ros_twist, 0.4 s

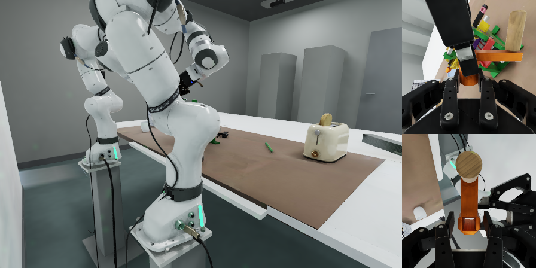R 189 1 305, -45 72 -53, -85 -16 51, 48. L 175 20 299, 85 17 -50, -38 -48 -79, 31. Camera -346 -914 327, 62 75 -22, 77 -64 0

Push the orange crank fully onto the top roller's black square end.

right_twist: {linear: {x: 0.000, y: 0.000, z: 0.000}, angular: {x: 0.00, y: 0.00, z: 0.00}}
right_gripper: {position: 0.047}
left_twist: {linear: {x: 0.000, y: -0.001, z: 0.002}, angular: {x: 0.00, y: 0.00, z: 0.00}}
left_gripper: {position: 0.000}
